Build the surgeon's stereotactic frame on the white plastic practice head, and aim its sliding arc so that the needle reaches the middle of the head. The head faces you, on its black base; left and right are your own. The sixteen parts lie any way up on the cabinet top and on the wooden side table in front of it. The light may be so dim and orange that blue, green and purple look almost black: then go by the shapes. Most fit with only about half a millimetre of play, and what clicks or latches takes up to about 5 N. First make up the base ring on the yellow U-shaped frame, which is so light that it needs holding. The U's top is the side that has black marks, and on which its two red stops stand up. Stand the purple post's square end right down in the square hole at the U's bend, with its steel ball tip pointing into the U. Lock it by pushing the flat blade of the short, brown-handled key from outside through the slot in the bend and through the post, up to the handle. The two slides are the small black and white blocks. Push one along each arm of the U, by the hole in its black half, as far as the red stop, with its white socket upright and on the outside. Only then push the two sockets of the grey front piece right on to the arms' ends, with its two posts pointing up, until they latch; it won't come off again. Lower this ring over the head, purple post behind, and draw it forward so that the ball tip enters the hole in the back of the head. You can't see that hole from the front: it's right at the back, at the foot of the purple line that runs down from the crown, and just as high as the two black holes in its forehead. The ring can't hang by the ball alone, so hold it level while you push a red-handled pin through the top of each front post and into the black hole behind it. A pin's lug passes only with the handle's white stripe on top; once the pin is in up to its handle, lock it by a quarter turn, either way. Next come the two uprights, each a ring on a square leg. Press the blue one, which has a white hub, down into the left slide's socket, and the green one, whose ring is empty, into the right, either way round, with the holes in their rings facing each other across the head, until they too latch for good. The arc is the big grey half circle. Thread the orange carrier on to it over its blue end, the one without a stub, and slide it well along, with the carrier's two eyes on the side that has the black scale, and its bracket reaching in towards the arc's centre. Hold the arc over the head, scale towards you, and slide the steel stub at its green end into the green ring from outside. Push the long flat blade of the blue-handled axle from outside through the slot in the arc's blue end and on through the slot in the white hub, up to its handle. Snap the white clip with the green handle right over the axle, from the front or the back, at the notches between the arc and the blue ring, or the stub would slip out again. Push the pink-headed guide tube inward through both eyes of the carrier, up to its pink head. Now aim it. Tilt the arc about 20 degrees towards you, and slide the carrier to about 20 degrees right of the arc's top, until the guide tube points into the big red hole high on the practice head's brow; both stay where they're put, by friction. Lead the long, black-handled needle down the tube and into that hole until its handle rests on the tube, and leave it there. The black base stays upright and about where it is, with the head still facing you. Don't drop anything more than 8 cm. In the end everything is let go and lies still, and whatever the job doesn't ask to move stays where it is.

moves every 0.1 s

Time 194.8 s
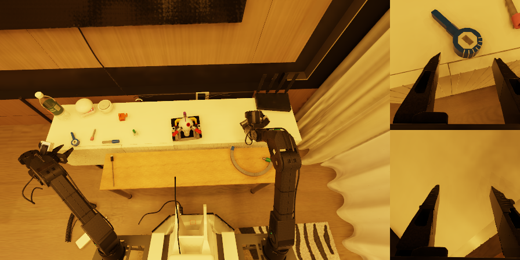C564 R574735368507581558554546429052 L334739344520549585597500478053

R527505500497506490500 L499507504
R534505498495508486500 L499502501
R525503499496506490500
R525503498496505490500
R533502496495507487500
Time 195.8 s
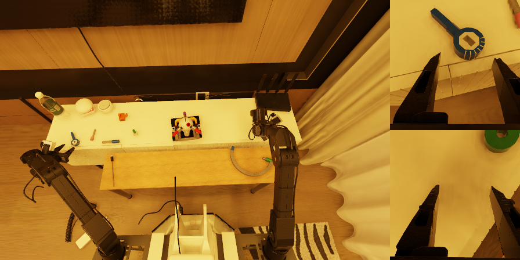C564 R599737366547578542550515415052 L334741345520550585597500477053

R522500496496504491500
R522499496496505491500
R519500497497504493500
R515502498497502495500
R513502498498502496500
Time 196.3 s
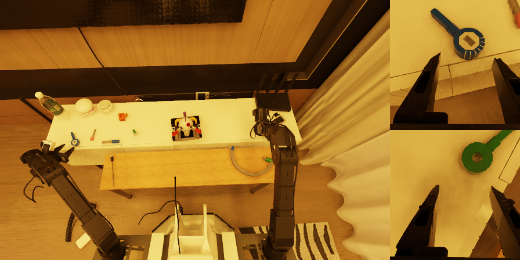C564 R607737364558574535547505412052 L334741345520550585597500477053

R511502499498502496500
R510501499499502497500
R510501499499501497500
R511501499499501497500
R509502499499502497500
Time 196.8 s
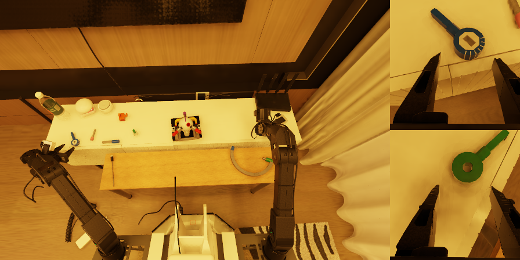C564 R611738363561572532545501411052 L334741345520550585597500477053

R506501500
R503500500
R502499500
R502499500
R502499500
R502499500
R502499500
hold
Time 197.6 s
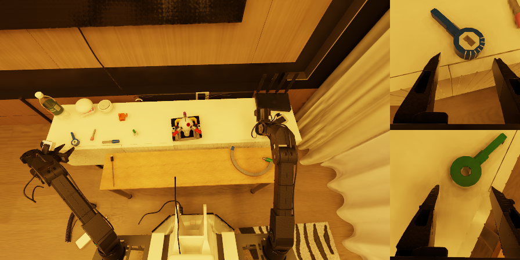C564 R612738364563571531544500410052 L334741345520550585597500477053

hold
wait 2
R506506502 L503505506
R511512505 L506510511
R509511504 L507509510
R508511503 L507508509
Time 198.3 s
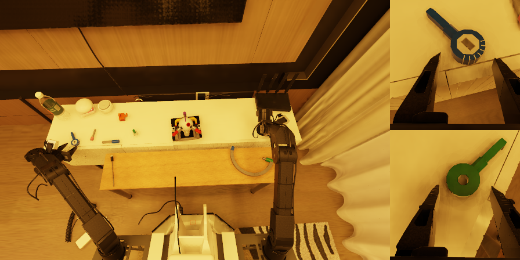C564 R616741364564571530543500410052 L336744348519550584597500477053

R507510504 L504506509
R507509504 L503505508499499500500
R506508504 L504505508
R505507504 L503503508
R505506504 L502502508
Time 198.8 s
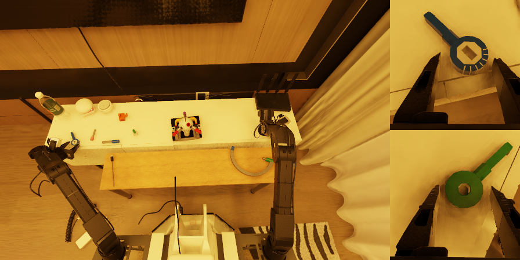C564 R618744366564571530543500410052 L336745351518551584598501479053

R504506503 L502503505
R504505503 L502504505
R504505503 L502504505
R502503503500499501460 L502503504500500499460
R500502502500499501460 L502501502500500499460
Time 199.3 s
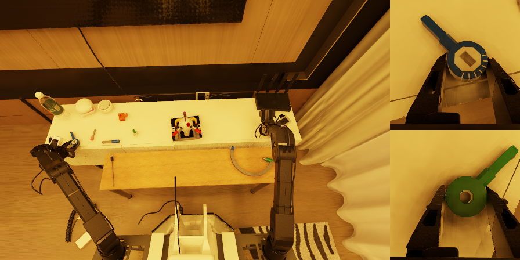C564 R620746367564571531544500410040 L337747353518551584598501478040

R500501501500500500460 L501501500500500500461
R499501501500500500460 L501502500500500500462
R499501501500499501460 L501502500500500499462
hold
L501502500
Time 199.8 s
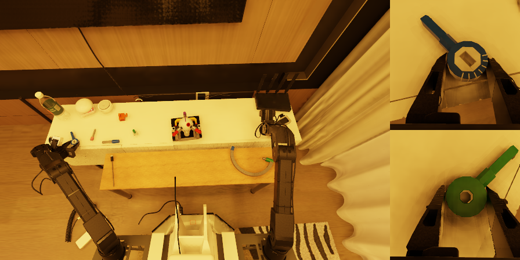C564 R620746367563571531544500410040 L337747353518550585598501478040

hold
hold
hold
hold
R499492500 L501494500
R499485500 L501487500
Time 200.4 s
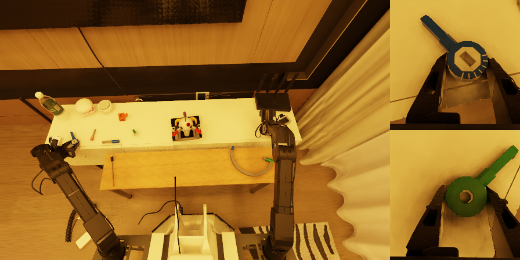C564 R620746367563572531544500410040 L337747353519551584598500478040

R494474503502500501490 L501471501
R489465508504499503490 L499457503
R478468514507498507490 L504451510501499500490
R470475517509497509490 L509454515501498498490
R465484516508496510490 L513460517500498497490
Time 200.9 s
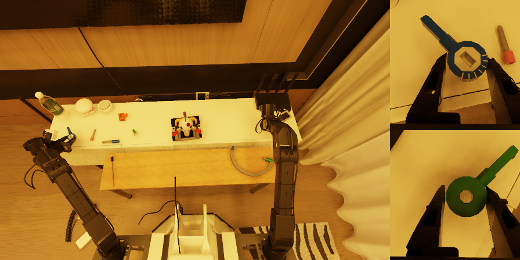C564 R612737371554576537546510412040 L340733356520552583598493481040

R465487514507496510490 L519466520499498495490
R465487513507496511490 L523470522499498494490
R465487512507496511490 L526472522500498494490
R465487511506496510490 L528475522499497493490
R464487511506497511490 L530477521498497493490
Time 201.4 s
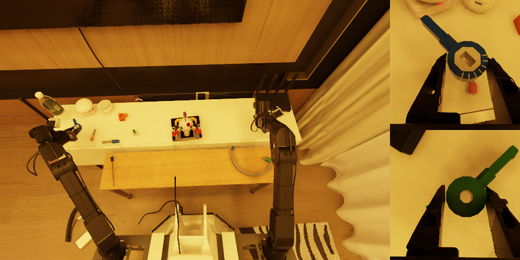C564 R596733376536581547548527416040 L351724365522553582597478489040

R464487510506497511490 L531478521499497493490
R464486509506496511490 L532479520499497492490
R463486508505496511490 L533481519498497492490
R464486507505496511490 L532482518498497493490
R464485506505496512490 L534482517499497492490
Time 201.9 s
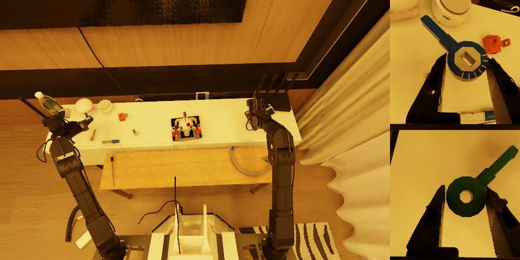C564 R580730379516583554546542422040 L367719374525554580592461498040

R464485505504497512490 L535481516499497492490
R464485505505497511490 L534483514498497492490
R463484504504496512490 L535483513498497492490
R463484502504496512490 L535482513498496492490
R465485501503496512490 L536482512498496492490
